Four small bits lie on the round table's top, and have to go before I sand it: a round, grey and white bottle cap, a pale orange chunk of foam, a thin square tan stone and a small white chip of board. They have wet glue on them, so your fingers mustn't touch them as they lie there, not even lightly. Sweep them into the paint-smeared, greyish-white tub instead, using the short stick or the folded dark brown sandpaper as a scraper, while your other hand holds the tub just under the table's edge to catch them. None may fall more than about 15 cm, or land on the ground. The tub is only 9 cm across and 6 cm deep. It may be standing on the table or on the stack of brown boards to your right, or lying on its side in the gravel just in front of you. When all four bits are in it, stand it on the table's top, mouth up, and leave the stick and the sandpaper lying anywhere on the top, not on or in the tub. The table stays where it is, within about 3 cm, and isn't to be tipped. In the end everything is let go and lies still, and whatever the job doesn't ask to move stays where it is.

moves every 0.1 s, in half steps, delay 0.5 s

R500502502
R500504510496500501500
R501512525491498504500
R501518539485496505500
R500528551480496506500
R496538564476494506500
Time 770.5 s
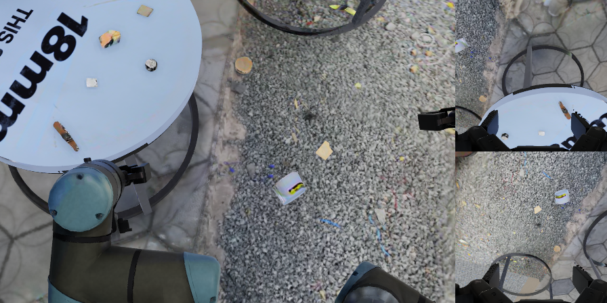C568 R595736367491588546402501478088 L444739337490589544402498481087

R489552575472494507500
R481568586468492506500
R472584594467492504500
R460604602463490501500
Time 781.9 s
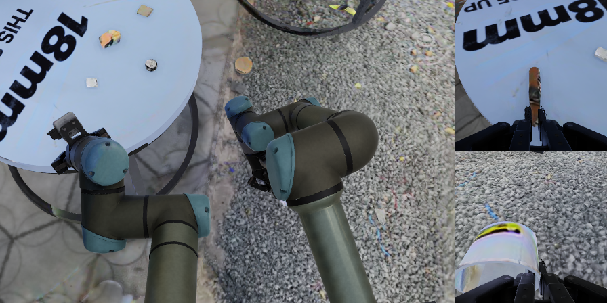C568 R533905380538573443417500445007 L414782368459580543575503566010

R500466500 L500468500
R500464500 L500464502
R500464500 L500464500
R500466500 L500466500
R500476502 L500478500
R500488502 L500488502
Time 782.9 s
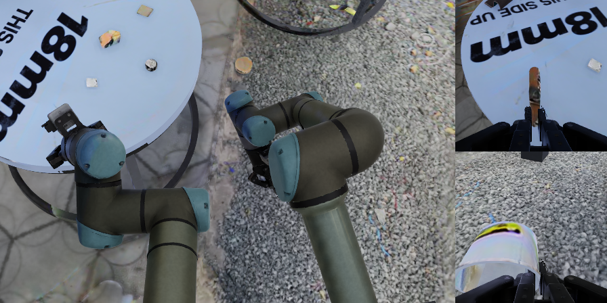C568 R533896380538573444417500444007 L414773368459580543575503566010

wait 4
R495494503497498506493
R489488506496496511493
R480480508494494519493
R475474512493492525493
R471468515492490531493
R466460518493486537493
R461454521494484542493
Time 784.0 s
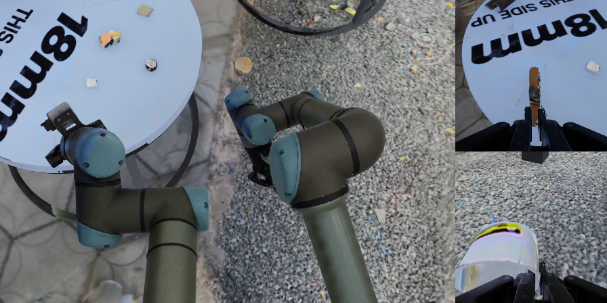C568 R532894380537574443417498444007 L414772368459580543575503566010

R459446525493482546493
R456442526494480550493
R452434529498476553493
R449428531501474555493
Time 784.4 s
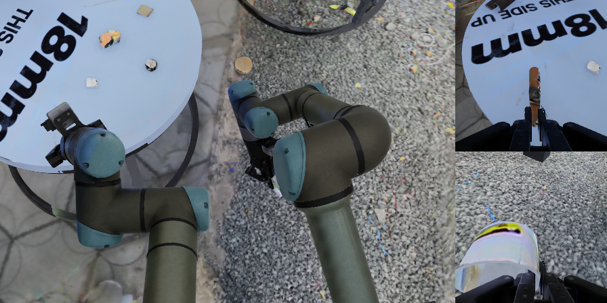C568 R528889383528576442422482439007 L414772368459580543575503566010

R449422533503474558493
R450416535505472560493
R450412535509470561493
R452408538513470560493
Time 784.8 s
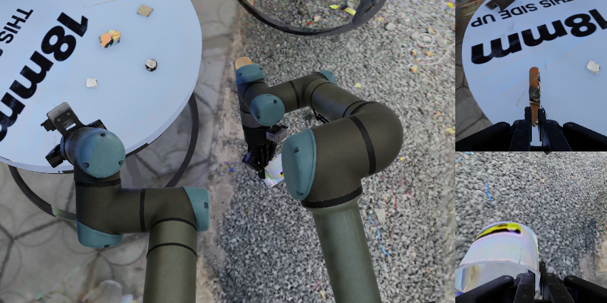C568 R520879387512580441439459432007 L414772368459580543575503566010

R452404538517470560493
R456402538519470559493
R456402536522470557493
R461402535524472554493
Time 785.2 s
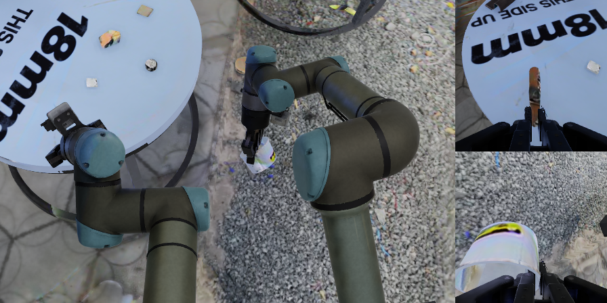C568 R511865393492582443470444423007 L414772368459580543575503566010

R463400534527474552493
R469402533527474548493
R472408529526476544493
R477414526527478540493
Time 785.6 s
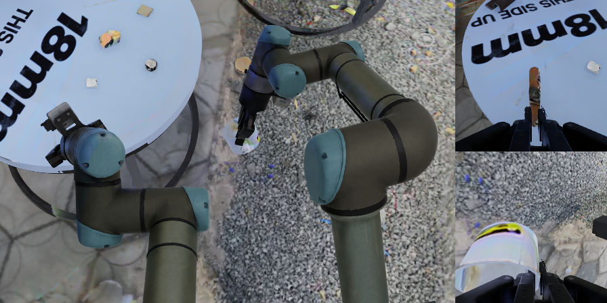C568 R502847400471581449507448415007 L414772368459580543575503566010

R479420524526482536493
R484428521525484531493
R487440516521486527493
R489450514518488522493
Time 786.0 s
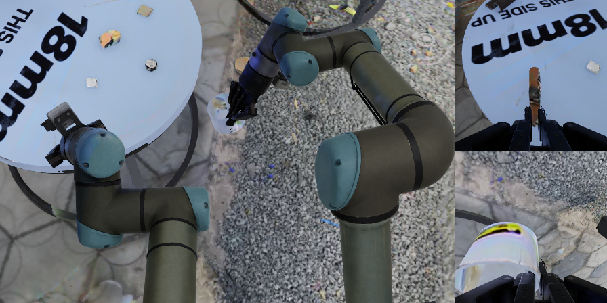C568 R495829406454577455536470412007 L414772368459580543575503566010

R492464509511492514493
R497478506506496509493
R499488504
hold
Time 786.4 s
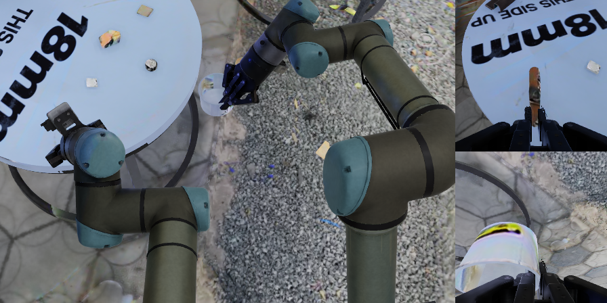C568 R492815410443572461551494414007 L414772368459580543575503566010

hold
hold
hold
L515500525500510498490
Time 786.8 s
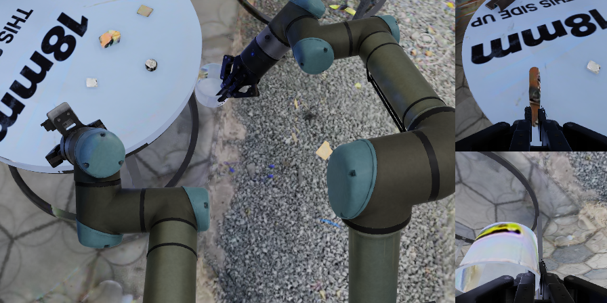C568 R490809411438569463555505417007 L414772368459580543575503566010

L555500584498532498490
L604502655496558497490
L642506695496574499490
L645510685498572502490
L609510629500552502490
L553508561500526502490
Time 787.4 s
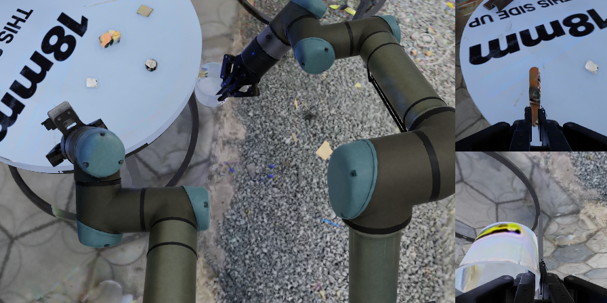C568 R490809411438569463555505417007 L415772371461580545578503563010

L513504517500506500490
hold
hold
hold
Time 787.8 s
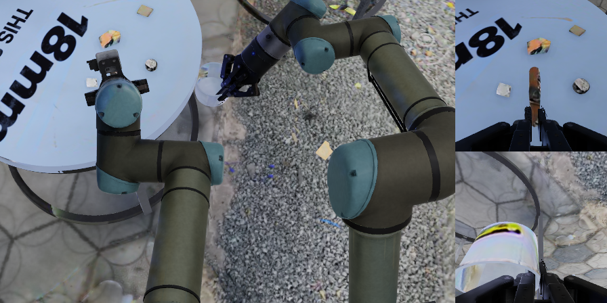C568 R490809412438569463555505416007 L438773402482581555597504526010

hold
hold
hold
hold
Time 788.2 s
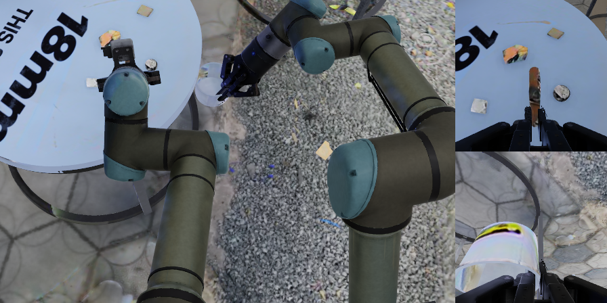C568 R490809412438569463555505416007 L442774406486581556598504519010

R500500500500500498493 L502510500
R500498500499500496493 L504522501
R498498500499500494493 L506534501
R496498497 L506534501
R496498497499498494493 L506530499
R498496500500498492493 L506528499
R498494500498500487493 L511520498
R498496498498500487493 L515516499
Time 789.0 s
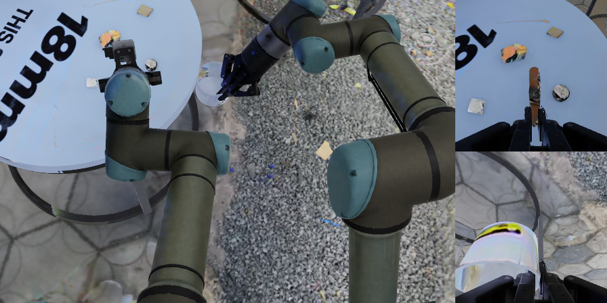C568 R490809412439570464555504416007 L443776407486581557598504519010

R496496497498500489493 L520508500
R496496497498500489493 L522506500
R496496497497500493493 L526504501
L529504499
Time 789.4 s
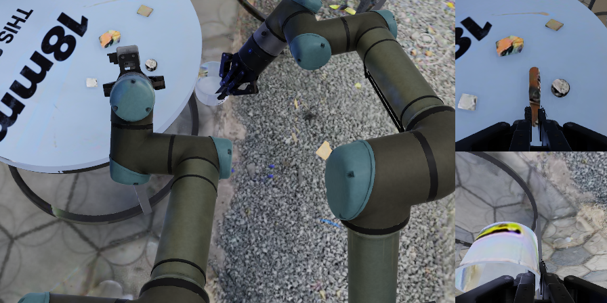C568 R490808412442572463555501417007 L444781407486581557598504519010

L533502500
R498498500 L533502500
L533502500
L527502499
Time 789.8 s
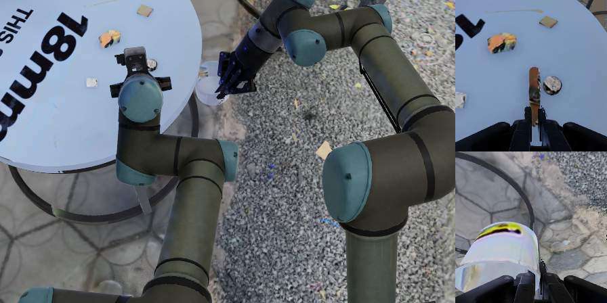C568 R490807412447576462555497416007 L448782408486581557598504519010

L527502499
L529500499
L533500500
L533500500
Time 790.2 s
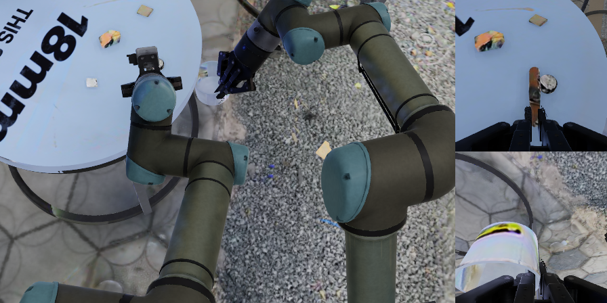C568 R490807412447576462555496416007 L454783408486581557598504519010

L533502500
L527502499
L527502499
L527502499
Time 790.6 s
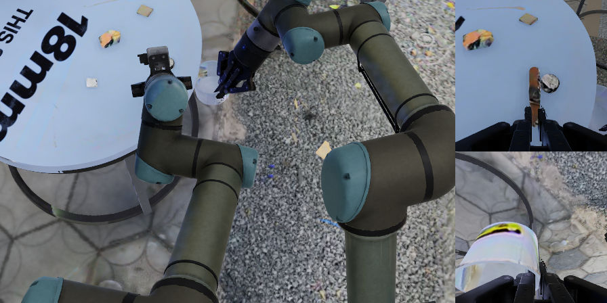C568 R489807412447576462555496416007 L459783408486581557598504519010

L533500500
L533500500
L532500502
L526500501
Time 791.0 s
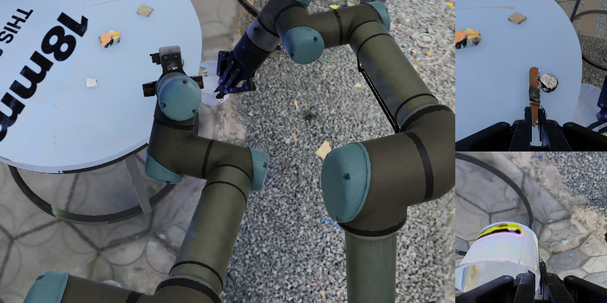C568 R489807412447576462555496417007 L465783409486581557598504519010

L524500501
L522502500
L524502501
L522502502
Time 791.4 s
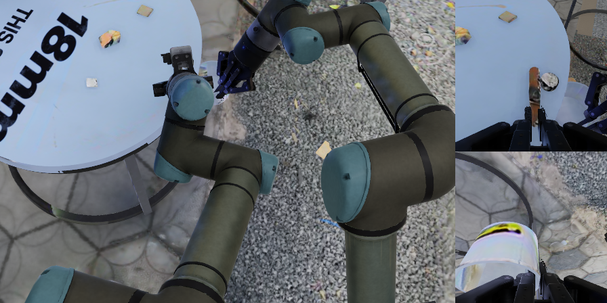C568 R489807412447576462555496417007 L470784409486581556598504519010

L524502501
L522502500
L524502501
L522502502
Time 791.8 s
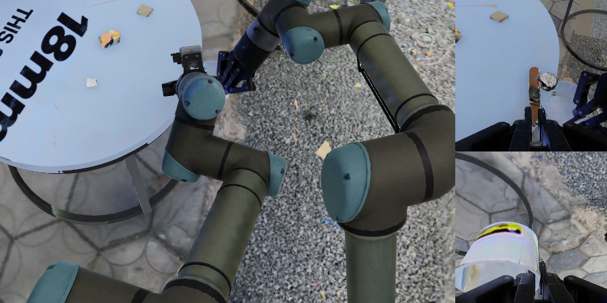C568 R489807412447576462555496417007 L475784409486581557598504519010

L516502501
L508494500
L502488498
L502484500
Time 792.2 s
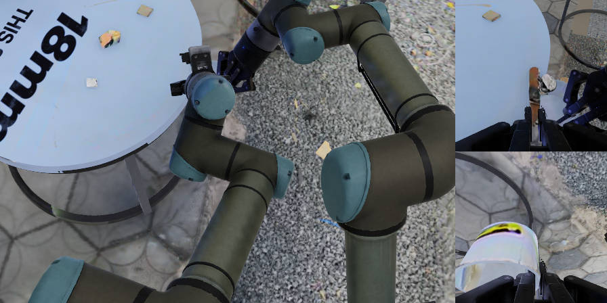C568 R489807412447576462555496417007 L479784410486581557598504519010

L500484500
L498484500
L496484499
L496486499
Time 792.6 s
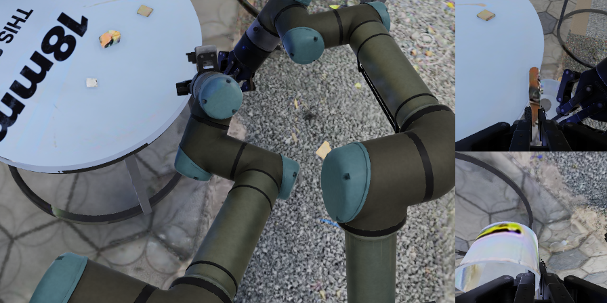C568 R489807412447576462555496417007 L482784410486581556598504519010

L496488499
L496488497
L496488499
L496488499
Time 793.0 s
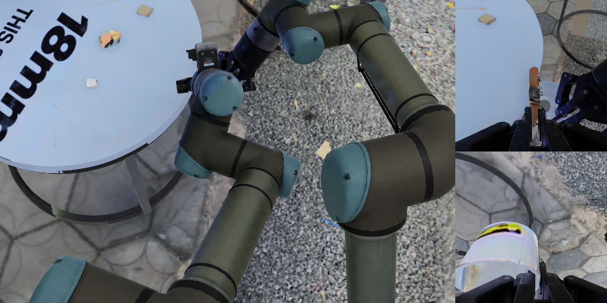C568 R489807412447576462555496417007 L482781410486581556598504519010

L496490499
L496492497
L496492499
L498492500
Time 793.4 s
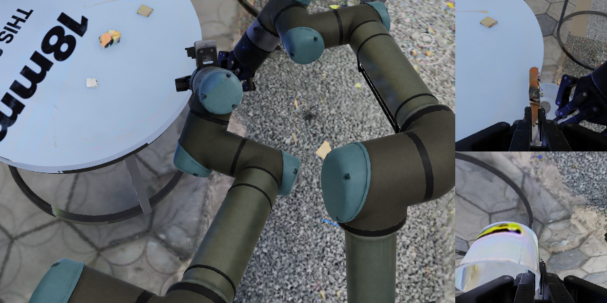C568 R489807412447576462555496417007 L482779410486581556598504519010

L498492500
L498492498
L496492497
L496492499
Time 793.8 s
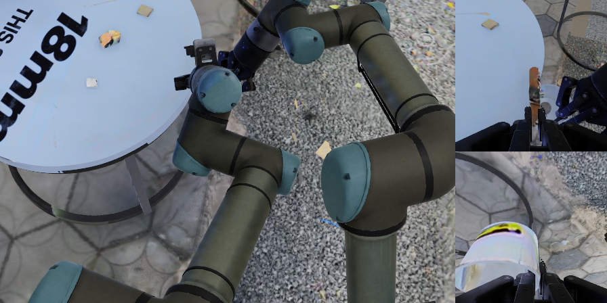C568 R489807412447576462555496417007 L481778410486581556598504519010

L496492499
L498492500
L498492498
L498494500
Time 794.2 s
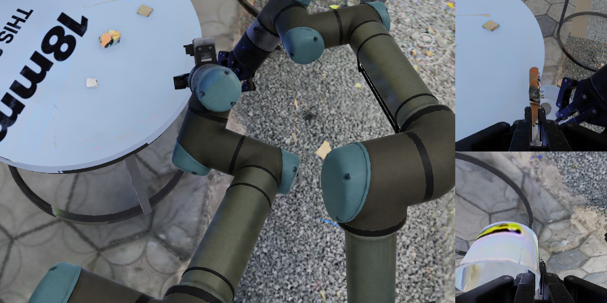C568 R489807412447576462555496417007 L481777410486581556598504519010

L498494500
hold
hold
hold
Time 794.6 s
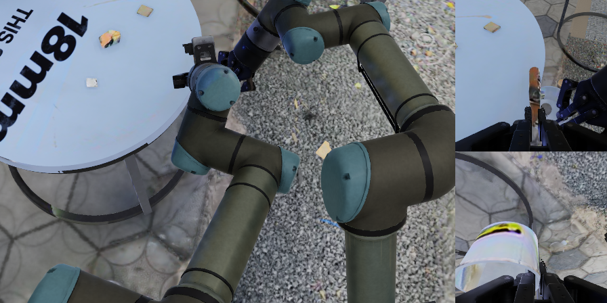C568 R489807412447576462555496417007 L481776410486581556598504519010

hold
L478498498500498500490
L427498496498494500490
L357498491498492500490
L296496479498490498490
L263492462500490498490
L256492443500488500490
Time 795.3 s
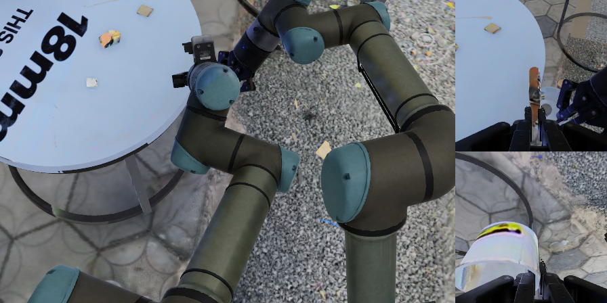C568 R489807412447576462555496417007 L480775410486581556598504519010

L277492430502490502490
L320492432502492502490
L383494451502494500490
L448496476
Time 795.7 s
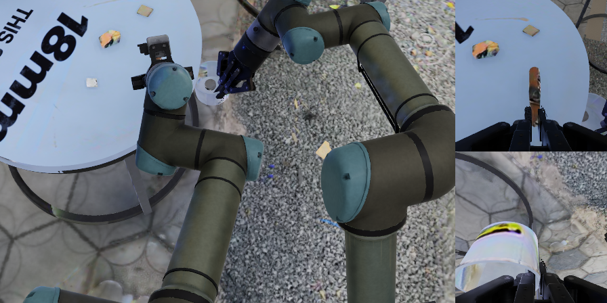C568 R489807412447576462555496417007 L453775408483582555597504524010

L489498494
hold
hold
hold
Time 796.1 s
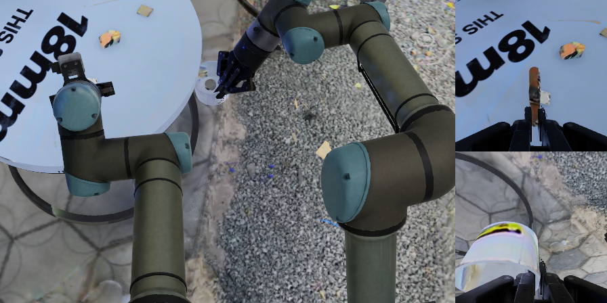C568 R489807412447576462555496417007 L415773396479581554595504530010

L504512501
L506524501
L506534501500498500490
L504534501
L506530501
L508528502
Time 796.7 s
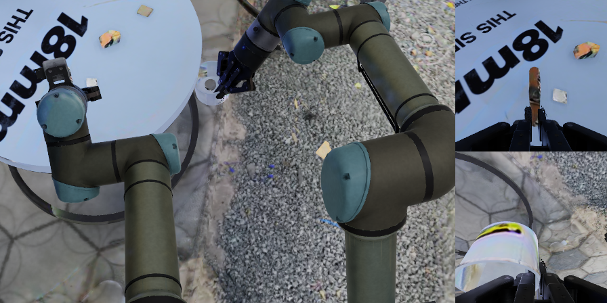C568 R489807412447576462555496417007 L411773394479581555595504531010

L512524502
L514520503
L520512504
L521508506
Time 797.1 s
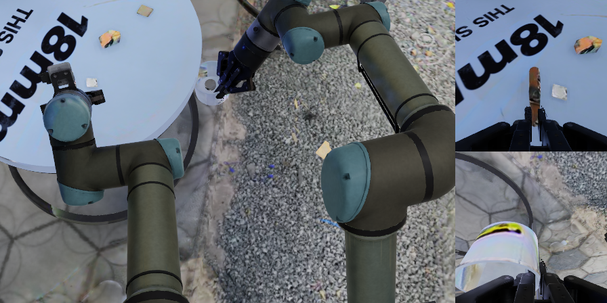C568 R489807412447576462555496417007 L412777394479581555595504532010

L527506507
L529504506
L533504506
L531502506
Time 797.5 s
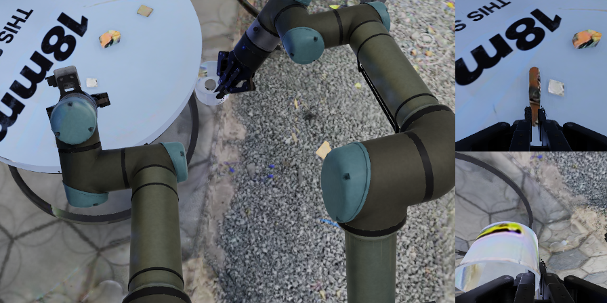C568 R489807412447576462555496417007 L415781395479581555595504532010

L531502506
L531502506
L533502506
L522502504
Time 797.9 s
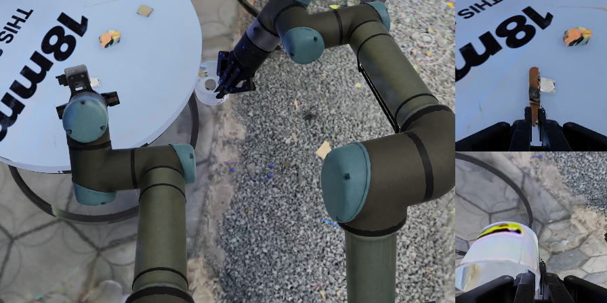C568 R489807412447576462555496417007 L420782396479581554595504532010

L522502504
L524502505
L533502506
L531502506
